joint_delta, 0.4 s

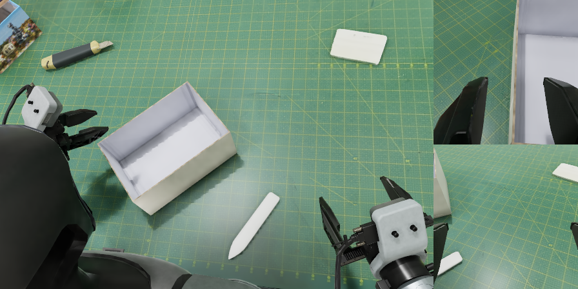R joints 20 -20 -63 -36 35 38 70, 172 -276 167, 87 40 -28, 39 -92 -7, 82. L joints -24 45 21 -40 -24 76 -53, 282 142 144, 59 -63 -51, -72 -69 2, 36. Camera 8 -199 694, 39 20 -90, 11 -98 -17

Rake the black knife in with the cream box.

L472488395546530466538499
